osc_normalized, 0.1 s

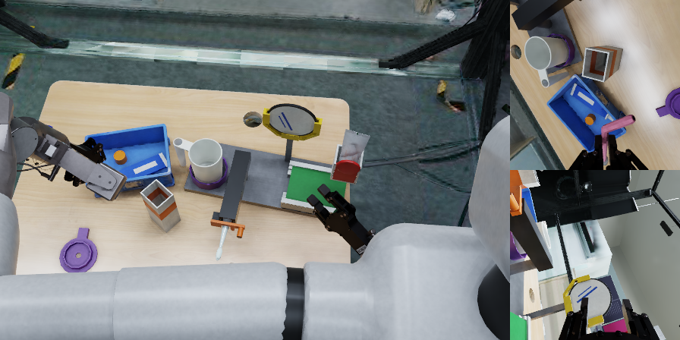R 328 138 186, 63 73 25, -1 -32 95, 41. L 326 560 233, 27 -24 -93, -83 43 -35, 7. Camera -147 225 1115, 49 4 -87, 8 -100 0

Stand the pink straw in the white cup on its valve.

[0.000, 0.000, 0.000, 0.000, 0.000, 0.000, -0.21, 0.042, -0.067, 0.043, -0.095, 0.025, 0.055, 1.00]
